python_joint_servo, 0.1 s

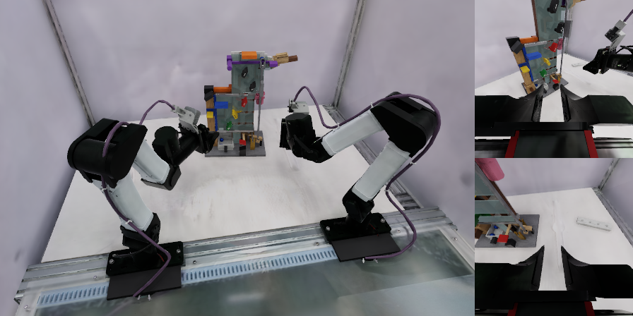R joints 36 77 25 33 43 14, 339 -195 126, 96 -15 -25, -16 -99 -1, 36. L joints -27 81 17 74 17 -3, 314 86 200, 71 -69 17, -70 -72 0, 36. Camera -472 137 727, 76 -14 -63, -17 -98 0
right.servo_j([0.631, 1.343, 0.430, 0.572, 0.750, 0.250])
right.gripper.move(0.036)
left.servo_j([-0.479, 1.409, 0.296, 1.292, 0.294, -0.052])
left.gripper.move(0.036)

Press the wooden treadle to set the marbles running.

right.servo_j([0.634, 1.357, 0.429, 0.575, 0.755, 0.249])
